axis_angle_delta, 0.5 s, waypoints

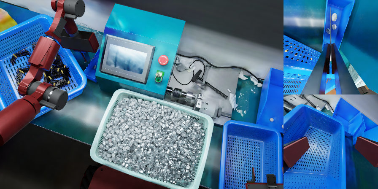R 394 -424 168, 79 -1 -61, 28 -88 37, 92. L 626 393 123, -13 -21 -97, 4 -98 21, 3. Camera 173 -26 1096, 35 12 -93, 33 -94 0

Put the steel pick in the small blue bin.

right position: 0.1 0.0 0.1; rotation: 0.00 -1.00 0.00 0.1
left position: -0.2 -0.1 -2.4; rotation: 0.58 0.24 -0.78 1.5; gripper: 0.0
